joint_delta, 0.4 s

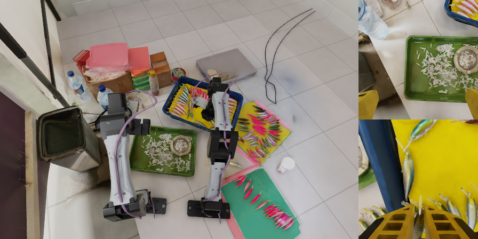R joints 0 126 122 -83 -6 -61, 434 -131 141, 5 10 -99, 88 -48 -1, 10. L joints 14 76 97 -84 5 12, 267 199 308, 45 2 -89, 1 -100 -1, 94. Camera -84 -6 994, 50 2 -87, 6 -100 1

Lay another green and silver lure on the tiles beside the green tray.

R448392379510494353495 L500500500500500500501
